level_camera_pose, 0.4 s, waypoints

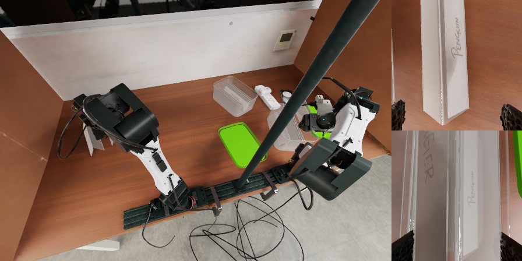R 484 530 439, 4 86 51, 100 -1 -6, 61. L -381 585 458, -22 88 43, 88 -2 47, 76. Camera 667, 0 79 61, 100 0 0
R621632360504586551600499494061 L405646365478588543588498547076

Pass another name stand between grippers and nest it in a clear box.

R622634359504587549600500492057 L402649363477589539586500551076
